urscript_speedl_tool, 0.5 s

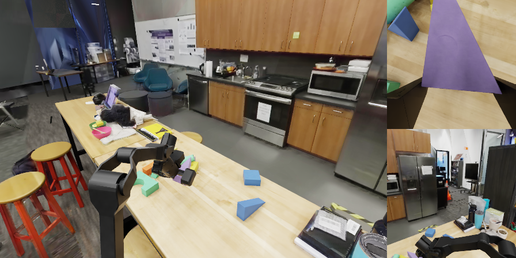R -82 561 691, 26 85 46, 87 0 -49, 70. Camera 665, -1 43 90, 100 3 0

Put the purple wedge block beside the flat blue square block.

speedl(in_tool([0.003, 0.002, 0.001, 0.00, 0.00, -0.01]), a=5)
rq_move(167)
